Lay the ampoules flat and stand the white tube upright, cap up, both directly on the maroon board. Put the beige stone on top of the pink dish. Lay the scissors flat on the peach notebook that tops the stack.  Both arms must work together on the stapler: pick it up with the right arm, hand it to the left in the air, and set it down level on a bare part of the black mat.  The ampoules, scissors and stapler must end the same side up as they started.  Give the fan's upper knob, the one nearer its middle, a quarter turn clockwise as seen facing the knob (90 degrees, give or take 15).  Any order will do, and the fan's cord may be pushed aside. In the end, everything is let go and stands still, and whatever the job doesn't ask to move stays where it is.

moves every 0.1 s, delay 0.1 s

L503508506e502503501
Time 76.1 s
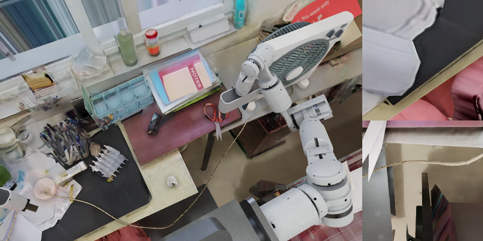C566 R555770373500600500589500546094e602730348 L368749276507600493597491477094e352712231

L511531520500499500500e508512504
L520557534501498501500e515522507
L525575540502500503500e520528508
L526578538503503505500e522529507
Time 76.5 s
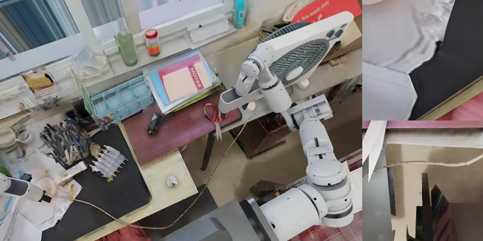C566 R555770373500600500589500546094e602730348 L374766287505600496597494478094e356717233

L522566529504504505500e519525505
L515542516503503503500e512516501
L507518504e505507500
L501504501
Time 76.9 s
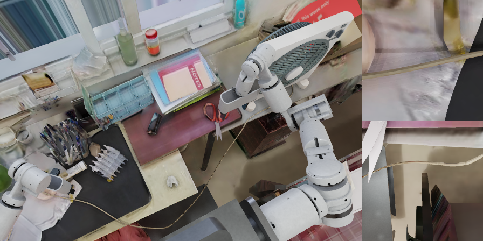C566 R555770373500600500589500546094e602730348 L382789297500600500597500474094e363726235

hold
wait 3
L499507498500500500491
L498512498500500500491
L498514498500500500482
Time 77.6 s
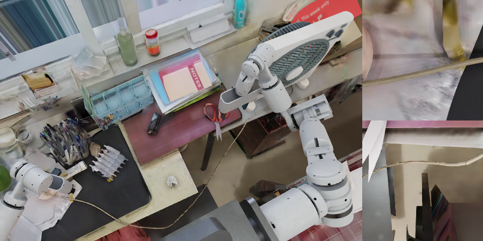C566 R555770373500600500589500546094e602730348 L382791298500600501597500474087e363727235

L497514498500500500482
L497514498499500500482
L497513498500500500482
L497512498500500500482
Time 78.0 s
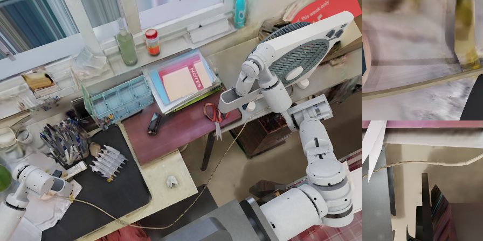C566 R555770373500600500589500546094e602730348 L381796297500600500597500474058e363729233

L497511493500500500482
L498509490500500500482e501510489
L498509488499500500482e501510489
L498508488500500500482
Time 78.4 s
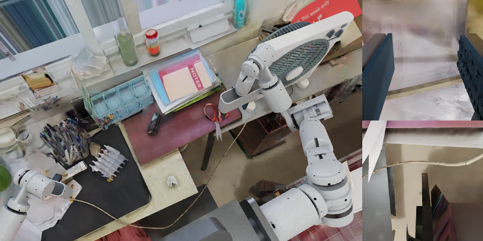C566 R555770373500600500589500546094e602730348 L379801294500600500596501474029e363732229

L498508488500500500484
L498506491500500500487
L498502491500500500491
L497500488
